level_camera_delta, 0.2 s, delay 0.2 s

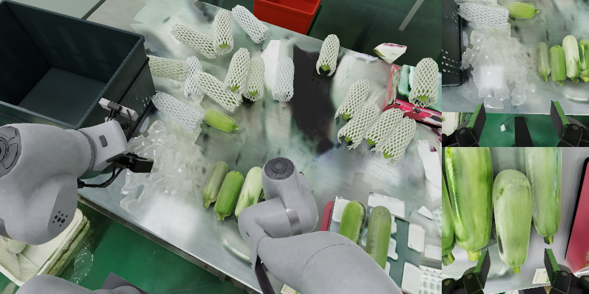R 202 923 232, 20 98 -9, 92 -22 -33, 76. L -213 625 310, 22 88 42, 92 -4 -39, 88. Camera 1032, 0 88 48, 100 0 0

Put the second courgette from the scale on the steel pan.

R504505501500501496501 L500500500
